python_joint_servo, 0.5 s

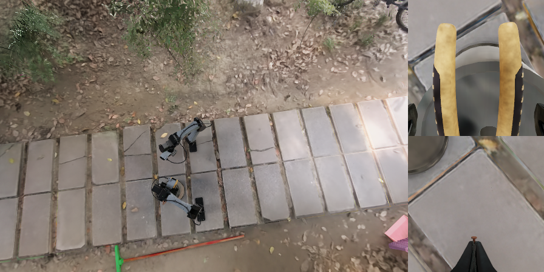R joints 30 63 68 -68 -9 -20, 204 -164 232, 32 36 -88, 78 -63 2, 2. L joints -36 94 95 -86 18 84, 215 89 200, -11 -30 -95, -86 50 -6, 97. Camera -56 144 1891, -3 -26 -97, -99 13 0
right.servo_j([0.516, 1.098, 1.189, -1.181, -0.161, -0.348])
right.gripper.move(0.002)
left.servo_j([-0.629, 1.639, 1.655, -1.493, 0.318, 1.462])
left.gripper.move(0.097)

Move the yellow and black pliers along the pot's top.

right.gripper.move(0.000)
left.servo_j([-0.620, 1.660, 1.603, -1.456, 0.347, 1.479])
left.gripper.move(0.098)
